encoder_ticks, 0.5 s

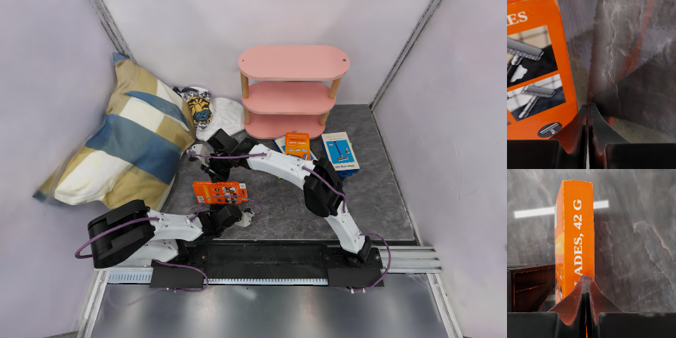R joints 56 130 115 -38 -23 -18, 260 191 124, -3 70 -72, 99 -8 -11, 0. L joints -60 78 14 5 -36 43, 204 182 12, 71 -9 -70, -70 2 -71, 0. Camera -113 17 855, 50 3 -87, 1 -100 -3
2687,3523,3358,1619,1784,1838,0,1363,2932,2210,2105,1641,2540,0

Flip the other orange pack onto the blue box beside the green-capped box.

2709,3508,3322,1593,1780,1861,0,1414,2920,2269,2001,1719,2552,0
